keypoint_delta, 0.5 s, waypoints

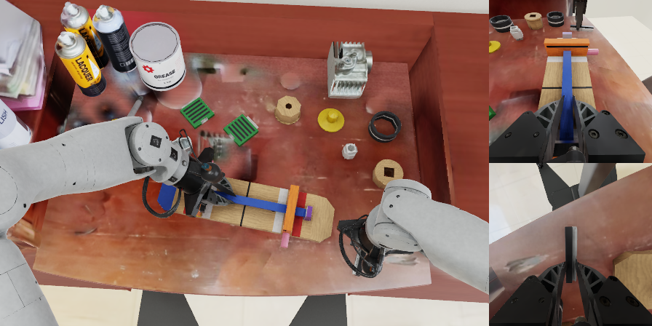R 254 956 192, 0 100 0, -94 0 34, 17. L -27 928 296, 64 75 -14, -21 0 -98, 18. Camera 972, 0 93 38, 100 0 0

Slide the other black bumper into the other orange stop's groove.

R500481500484500507516500495 L499500499505500520497500485
